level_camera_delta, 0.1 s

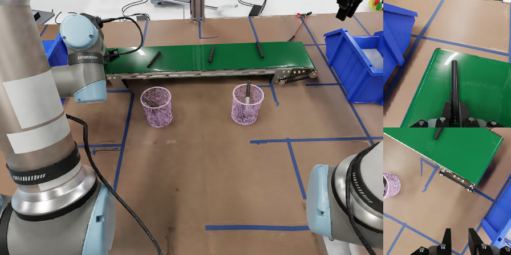R 370 321 608, -2 100 4, 85 0 52, 23. L -324 529 721, -19 73 65, 96 0 28, 12. Camera 614, -2 78 63, 100 3 0

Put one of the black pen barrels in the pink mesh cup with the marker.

R500500500500500500499 L520454492490513503488
